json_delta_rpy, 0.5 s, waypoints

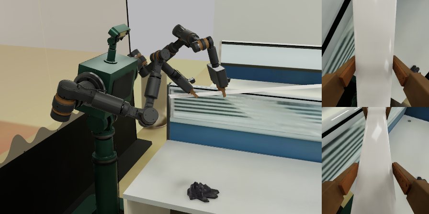R 483 76 351, 59 41 -70, 57 -82 0, 46. L 608 157 346, 23 17 -96, 56 -83 -1, 46. Base. Camera 951 -1670 939, -33 88 -34, 94 35 0

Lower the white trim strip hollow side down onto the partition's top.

{"right": {"position": {"x": 0.7, "y": -0.1, "z": -7.9}, "rotation": {"roll": 0.0, "pitch": -0.1, "yaw": -0.1}, "grip": 0.02}, "left": {"position": {"x": 0.3, "y": -0.3, "z": -9.2}, "rotation": {"roll": -0.2, "pitch": 0.0, "yaw": 0.3}, "grip": 0.01}}
